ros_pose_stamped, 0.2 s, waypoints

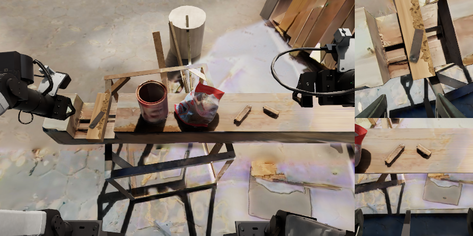R 272 -341 318, 46 -1 -89, 0 -100 1, 98. L 343 326 145, 39 -9 -92, -22 -98 0, 45. Camera -10 -30 703, 50 1 -87, 0 -100 -1
right_pose: {position: {x: 0.2723, y: -0.3414, z: 0.3184}, orientation: {x: 0.972, y: 0.002, z: 0.236, w: 0.003}}
right_gripper: {position: 0.0982}
left_pose: {position: {x: 0.3435, y: 0.3262, z: 0.1450}, orientation: {x: 0.973, y: -0.109, z: 0.205, w: 0.022}}
left_gripper: {position: 0.0454}

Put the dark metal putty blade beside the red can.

left_pose: {position: {x: 0.3635, y: 0.3163, z: 0.1050}, orientation: {x: 0.967, y: -0.113, z: 0.226, w: 0.024}}
left_gripper: {position: 0.0436}
